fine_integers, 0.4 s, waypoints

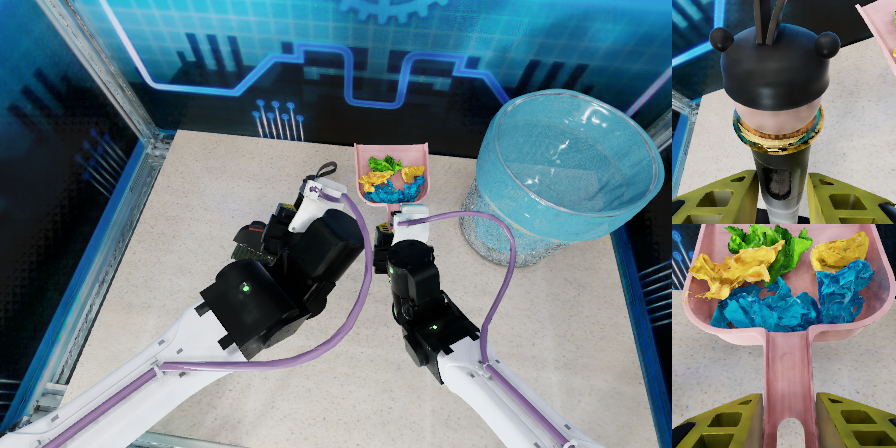R 478 -69 163, 89 16 -42, 15 -99 -4, 24. L 429 91 267, 82 22 -52, -2 -91 -41, 23. Camera 174 -8 763, 45 7 -89, 13 -99 -1
47794,-6899,16324,-25456,-1636,-16199,2431,42890,9079,26736,-24460,2929,-12807,2280

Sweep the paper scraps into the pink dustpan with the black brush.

50883,-7105,22972,-25468,-2454,-15437,0,41489,8019,26395,-24611,5321,-12536,0
